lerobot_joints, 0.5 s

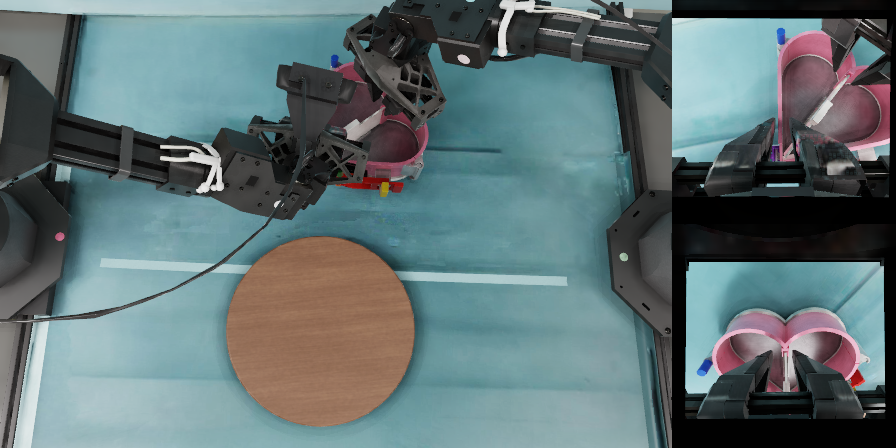R joints -26 27 -3 0 65 115, 210 -55 67, 1 1 -100, -78 -62 -1, 23. L joints 3 21 16 57 55 -111, 162 38 67, 69 -14 -71, -20 -98 -1, 16. Camera -184 37 815, 27 -3 -96, 2 -100 4
{"right_j1.pos": -25.8, "right_j2.pos": 27.2, "right_j3.pos": -2.7, "right_j4.pos": -0.3, "right_j5.pos": 65.1, "right_j6.pos": 114.8, "right_grip.pos": 35, "left_j1.pos": 2.9, "left_j2.pos": 21.2, "left_j3.pos": 16.4, "left_j4.pos": 57.1, "left_j5.pos": 55.0, "left_j6.pos": -111.5, "left_grip.pos": 24}

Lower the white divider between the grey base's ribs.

{"right_j1.pos": -25.8, "right_j2.pos": 28.3, "right_j3.pos": -0.8, "right_j4.pos": -0.5, "right_j5.pos": 62.8, "right_j6.pos": 114.8, "right_grip.pos": 33, "left_j1.pos": 5.0, "left_j2.pos": 23.0, "left_j3.pos": 15.6, "left_j4.pos": 58.2, "left_j5.pos": 53.5, "left_j6.pos": -112.4, "left_grip.pos": 24}
